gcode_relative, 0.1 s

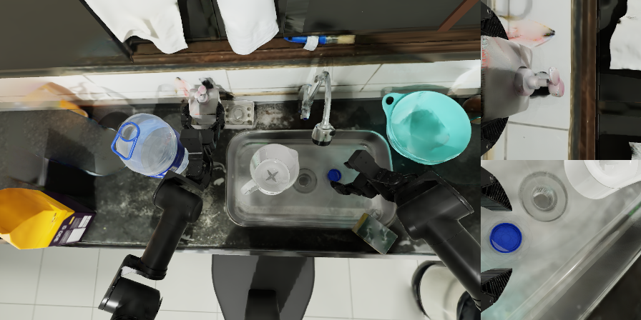R 424 -270 62, 29 35 -89, 77 -64 0, 72. L 629 179 202, 98 1 -21, 1 -100 1, 80. Camera 298 -2 944, 20 8 -98, 1 -100 -8

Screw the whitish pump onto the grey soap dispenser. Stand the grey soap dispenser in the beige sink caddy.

T1 G91 G1 X2.1 Y2.2 Z-10.0 A0.0 B0.0 C0.0 S72.2
T2 G91 G1 X0.0 Y0.2 Z-7.7 A0.0 B0.0 C0.0 S39.5
